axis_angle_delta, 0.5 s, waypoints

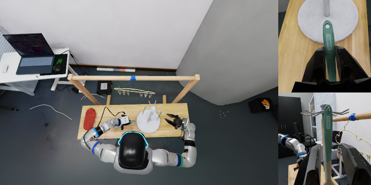R 225 -192 352, 32 89 32, 94 -33 -2, 29. L 216 57 128, 18 -71 -68, -97 -25 0, 15. Camera 62 -15 1161, 37 1 -93, 5 -100 1

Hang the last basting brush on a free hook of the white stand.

right position: -0.7 -2.1 -2.4; rotation: -0.98 0.22 0.01 5.2; gripper: 2.9
left position: -0.5 -2.2 8.1; rotation: -0.94 -0.29 0.18 23.6; gripper: 0.0
